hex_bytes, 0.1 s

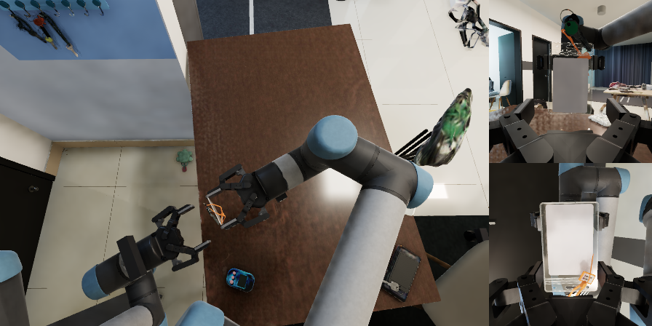R -57 547 70, -88 7 -47, 48 1 -88, 63. L -109 604 42, 87 -18 47, 48 0 -88, 85. Camera 846, 0 95 31, 100 0 0

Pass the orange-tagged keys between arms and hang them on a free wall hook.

800800800800800800BAF8097FB848800800800004
